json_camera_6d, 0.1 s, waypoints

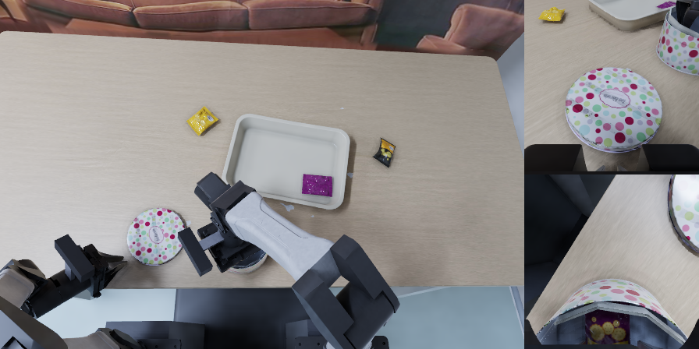R -48 157 810, -21 54 81, -56 -75 35, 54. L -326 204 802, 61 -35 71, 71 65 -29, 12. Camera 838, 2 -41 -91
{"right": {"position": [-0.048, 0.157, 0.810], "rotation": [-0.804, 0.376, -0.461, -0.555, -0.753, 0.354], "gripper": 0.054}, "left": {"position": [-0.326, 0.204, 0.802], "rotation": [0.358, -0.677, -0.643, 0.706, 0.647, -0.289], "gripper": 0.012}}

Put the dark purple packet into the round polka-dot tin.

{"right": {"position": [-0.047, 0.154, 0.810], "rotation": [-0.807, 0.369, -0.460, -0.549, -0.757, 0.355], "gripper": 0.056}, "left": {"position": [-0.327, 0.203, 0.802], "rotation": [0.363, -0.674, -0.643, 0.699, 0.653, -0.290], "gripper": 0.012}}
